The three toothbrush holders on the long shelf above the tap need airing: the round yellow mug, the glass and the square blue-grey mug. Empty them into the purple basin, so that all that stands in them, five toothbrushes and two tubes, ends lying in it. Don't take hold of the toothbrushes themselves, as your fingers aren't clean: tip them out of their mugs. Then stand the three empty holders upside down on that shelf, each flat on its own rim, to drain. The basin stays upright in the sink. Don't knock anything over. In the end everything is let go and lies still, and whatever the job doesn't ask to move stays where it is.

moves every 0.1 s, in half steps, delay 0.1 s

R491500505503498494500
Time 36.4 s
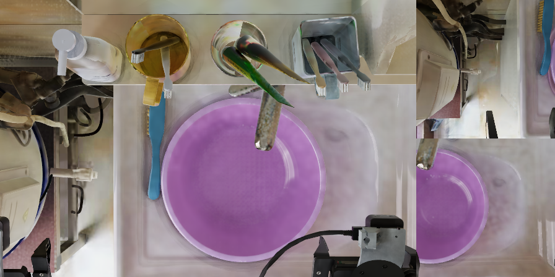C591 R548706211501588548600499500098 L425705211501588548600499500098

R482498509504496490500
R462496520510490477500
R449492534518488469500
R433482547526484456500
R427474556532484447500
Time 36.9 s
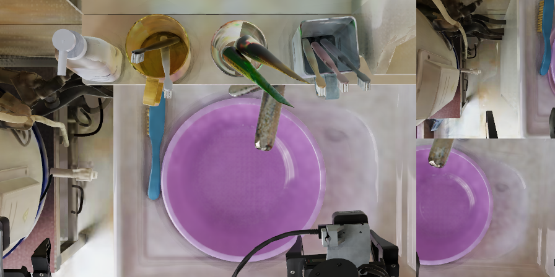C591 R538708213505586550599488511098 L425705211501588548600499500098

R424466564539484442500
R425458568543482441500
R425452566545482439500
R421448565546478437500
R420448563544478435500
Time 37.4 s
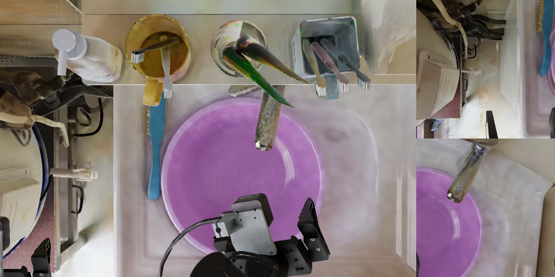C591 R518708224522570568585452523098 L425705211501588548600499500098

R420448561542476434500
R419448559540476432500
R419450555539476430500
R418450551535476427500
R421456547532476420500
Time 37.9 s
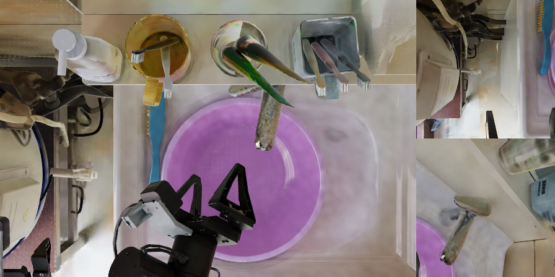C591 R496704237525541588559422519098 L425705211501588548600499500098

R421472543527478413495
R422492539519480404495
R429510534511484400500
R432518529507486404500
R450518520502490419500
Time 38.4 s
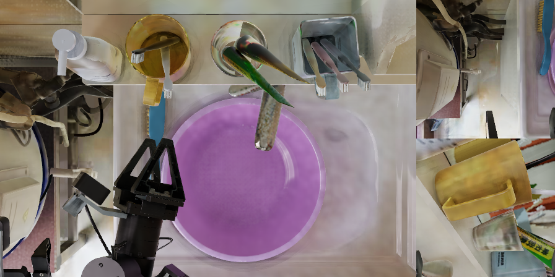C591 R477696248518507598530404501094 L425705211501588548600499500098

R459516513499492435500
R472512507497494457500
R481508503497496473500
R486506500497496485500
R488502498499498494500
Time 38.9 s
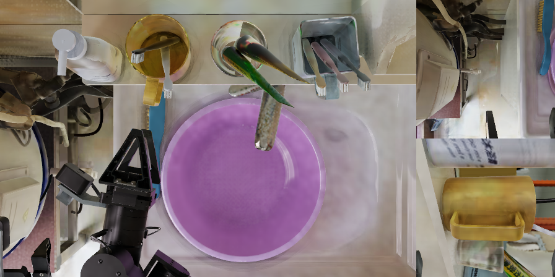C591 R472697250517501599500400501094 L425705211501588548600499500098

R488502498
R488500500
R490500500
R492496501
R496490499
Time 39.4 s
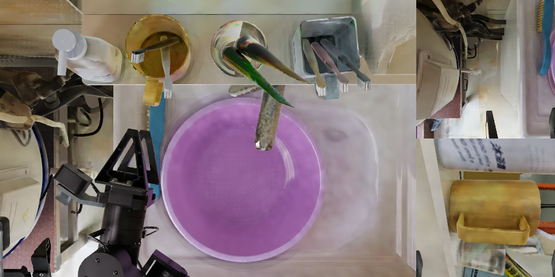C591 R471699250516502599496400502094 L425705211501588548600499500098

R498486500
R500488500
R500494500
hold
hold
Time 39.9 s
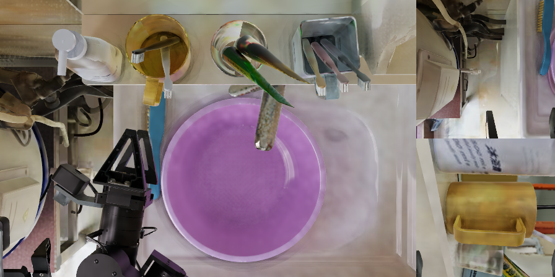C591 R470698250516501599497400501094 L425705211501588548600499500098

R503498507500498502500
R504498513502496502500
R511496530501492504500
R515498543501488506500
R524498559501486504500
R527498564501486506500
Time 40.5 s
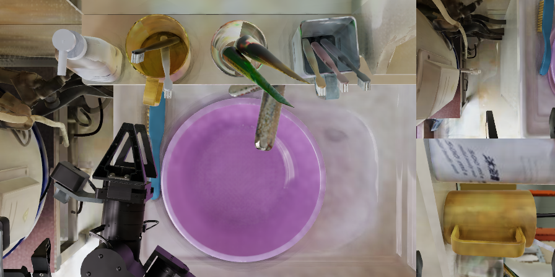C591 R470698253511501599498400501094 L425705211501588548600499500098

R522498557501484504500
R516498547501484504500
R512498537499486504500
R511500528499490504500
R509500520499492504500
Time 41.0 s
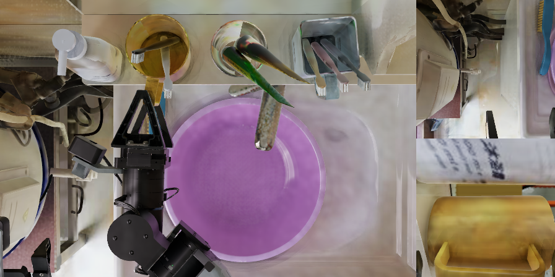C591 R474698263503501600499400501094 L425705211501588548600499500098

R510498514499496504500
R508500510
R511498508
R513498508
R513498508
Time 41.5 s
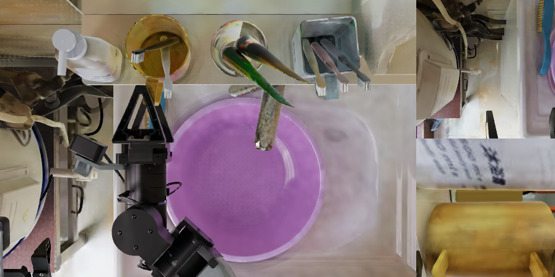C591 R474698264499501600499400501094 L425705211501588548600499500098

R513498506
R508498503
hold
hold
hold
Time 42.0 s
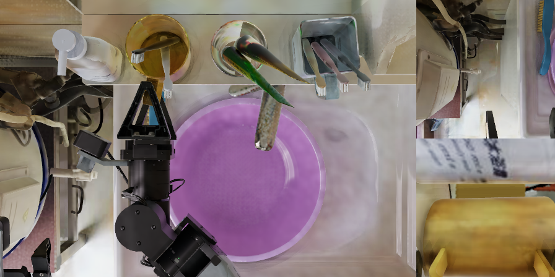C591 R475698265500502600500400502094 L425705211501588548600499500098

R502498500502500500468
R502498500502500500468
R500498500500500500485
R502504498498500498491
R502502498500500500492
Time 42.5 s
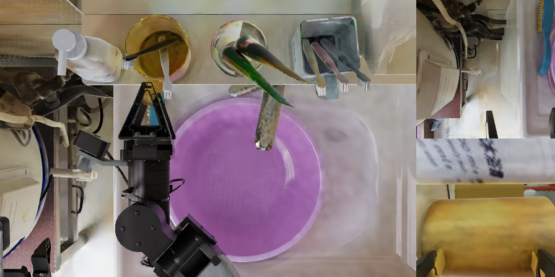C591 R475698265500501600501400501071 L425705211501588548600499500098

R502502500500500500492
R502496498500500498490
R500490498
R501480482499500494490
R502470466499500494490
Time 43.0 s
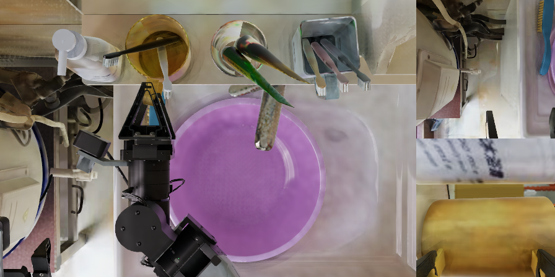C591 R475698265500501600501400501071 L425705211501588548600499500098

R502470429499500494490
R504470399
R504474373
R507476367502500502490
R520492376495500517490
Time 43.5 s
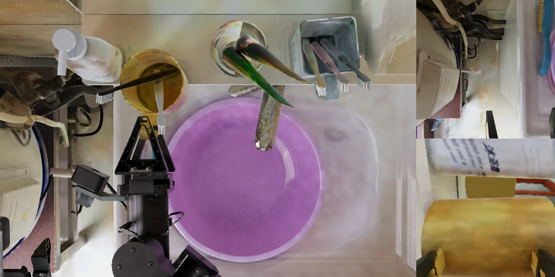C591 R474697251497504600497400504071 L425705211501588548600499500098

R531506382488500532490
R538528389480496553490
R539538395476494569490
R538544399474492579490
R532546400473490587490
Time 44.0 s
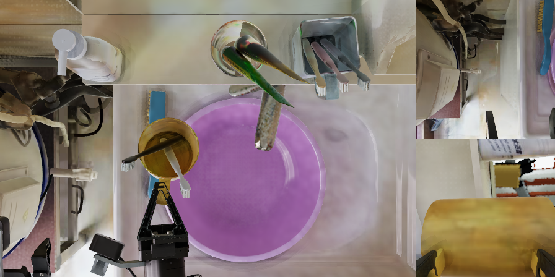C591 R479705229491517598513402518071 L425705211501588548600499500098

R526554411471492586490
R520560420469496584490
R514568446467506582490
R509572461466516577490
R508574475466522575490
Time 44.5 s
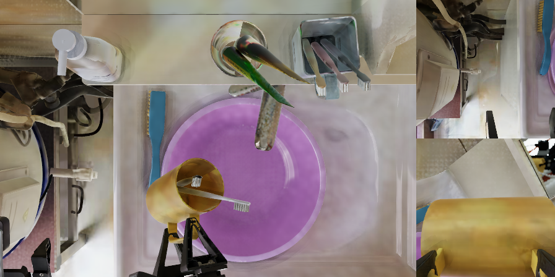C591 R484718214479529593554424536071 L425705211501588548600499500098

R508576479466526575490
R509584481465528573490
R509590483465530571490
R510598488464530569490
R512602488464530567490
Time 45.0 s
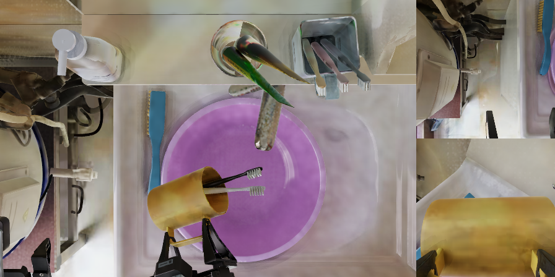C591 R486733211478539589586464537071 L425705211501588548600499500098

R514586492466530565490
R520572501469532562490
R525550510475532559490
R528536515480532555490
R531530518481530549490
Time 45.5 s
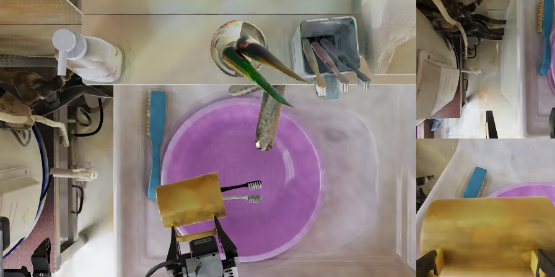C591 R489746211477548585597507523071 L425705211501588548600499500098

R531526520483530548490
R531522520483528548490
R529520517483528548490
R532520516484528546490
R530518515485528548490
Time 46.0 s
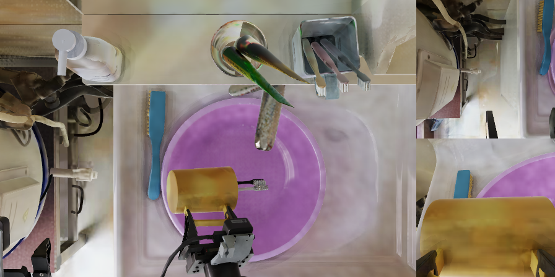C591 R494750216478551583593538501071 L425705211501588548600499500098

R529508511487528549490
R528500505487528549490
R523482494489528549490
R521462487493528552490
R520452481493530552490
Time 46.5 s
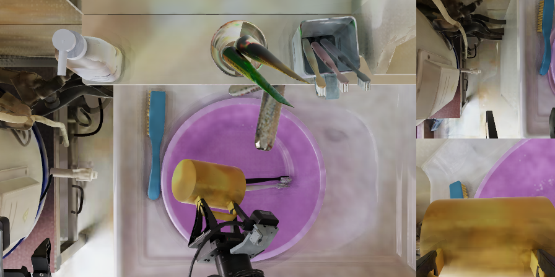C591 R498751218477552582576562482071 L425705211501588548600499500098

R520452477493530552490
R518454479495530550490
R516452480495530550490
R513460484497526538490
R510466488501520531490
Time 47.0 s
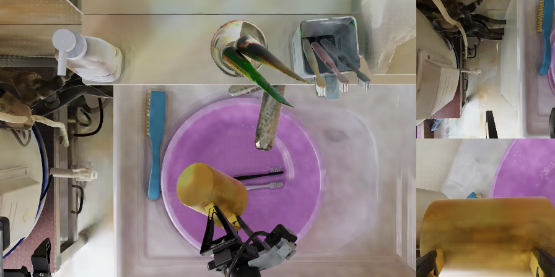C591 R502743215476550583550580466071 L425705211501588548600499500098

R505472495503514519490
R505476497504510511490
R505482497505506505490
R502480498506504503490
R502480498506504503490
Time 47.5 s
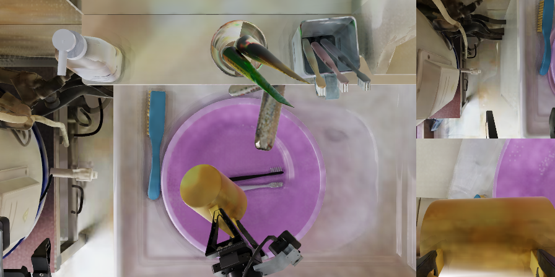C591 R503742214477550584540583461071 L425705211501588548600499500098

R502480498506504501490
R502482498506504501490
R502486500
R500490502
R500494502
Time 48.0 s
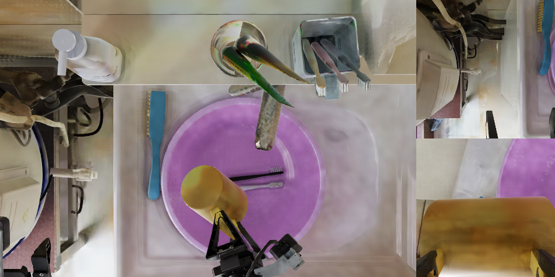C591 R503740214478548585539584463071 L425705211501588548600499500098

R498496502
R496496501
R496498499
R498498500
hold
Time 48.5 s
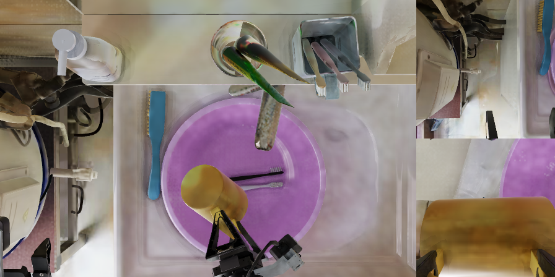C591 R503739214478547585538585463071 L425705211501588548600499500098

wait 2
R496492499504502503490
R490482498507506505490
R478458496516516511490
R470436499524526516490
R465424500529536519490
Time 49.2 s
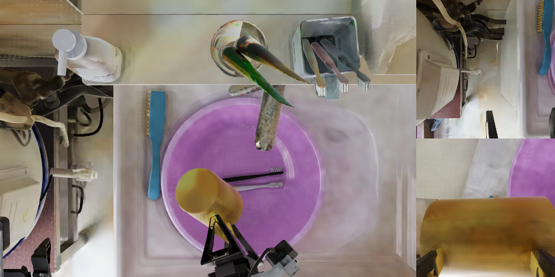C591 R500735213478542588534588467071 L425705211501588548600499500098

R471426503531542518490
R475428506531544518490
R476426510531546518490
R480424531530540515490
R483426552526536513490
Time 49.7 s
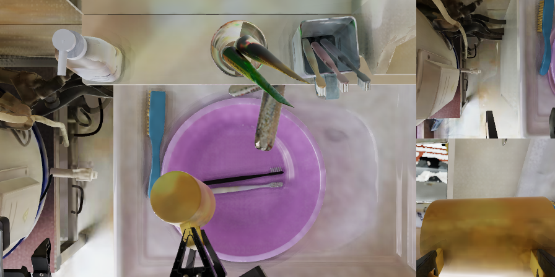C591 R489716213493520598513597481071 L425705211501588548600499500098

R488432579519526505490
R488436601513518498490
R488440616509514494490
R477440618509506495490
R470458614507500495490
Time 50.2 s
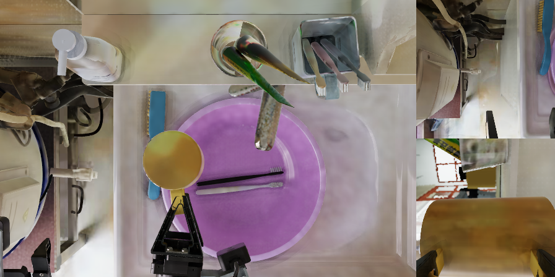C591 R486696230509505599498600495071 L425705211501588548600499500098

R469474616505496493490
R473498617502494490490
R475516617498492489490
R478530612496490489490
R477536606496490489490
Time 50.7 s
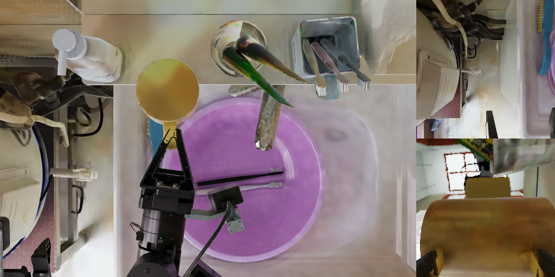C591 R485688252514500599495600501071 L425705211501588548600499500098

R478544579496490489490
R478550557496490489490
R480548535496490489490
R483540525495492491490
R488534520497494493490
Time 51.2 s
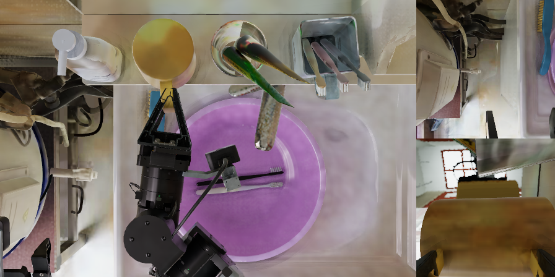C591 R483691263512501599497600500071 L425705211501588548600499500098

R491532519497494493490
R491534519495494493490
R491536519495494491490
R491536519495496491490
R491536519495496491490
